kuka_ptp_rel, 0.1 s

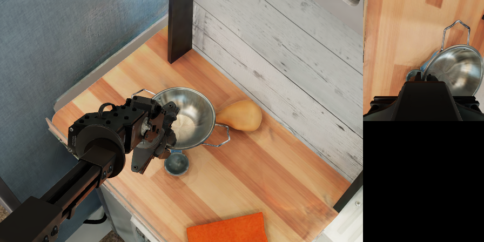R joints 26 5 34 -7 31 -74, 289 136 71, 32 8 -95, 91 26 32, 7. Camera 97 -115 774, 30 33 -90, 74 -67 0

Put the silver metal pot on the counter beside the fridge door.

PTP_REL {A1 1.23, A2 0.25, A3 -0.14, A4 1.54, A5 -0.24, A6 -2.98}
GRIP(0.0)
